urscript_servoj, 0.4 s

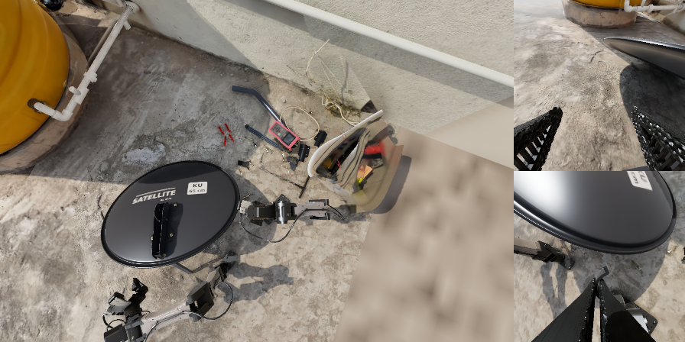R joints 44 45 76 -83 -6 20, 102 -103 288, 36 50 -79, 49 -82 -29, 7. L joints 63 91 94 -60 50 47, 278 497 297, 83 -4 -55, -1 -100 4, 94. Camera 95 -166 1301, 12 -12 -99, -74 -68 0
servoj([0.7669, 0.7863, 1.3316, -1.4568, -0.1006, 0.3549]) # right
rq_move(235) # right
servoj([1.1062, 1.5900, 1.6429, -1.0559, 0.8656, 0.8209]) # left
rq_move(0) # left

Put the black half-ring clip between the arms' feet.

servoj([1.4461, 0.8070, 1.2945, -1.4326, 0.2538, 0.8965]) # right
rq_move(255) # right
